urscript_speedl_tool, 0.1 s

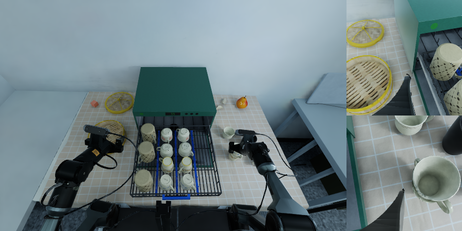R 363 740 375, 16 87 46, 98 -9 -18, 89. L -237 568 337, 17 54 83, 98 2 -21, 70. Camera 897, 1 78 62, 100 -2 0

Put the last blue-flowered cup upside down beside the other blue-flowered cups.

speedl(in_tool([-0.004, 0.015, 0.160, -0.02, 0.00, -0.08]), a=5) # right
rq_move(21) # right
speedl(in_tool([0.000, 0.000, 0.000, 0.00, 0.00, 0.00]), a=5) # left
rq_move(74) # left
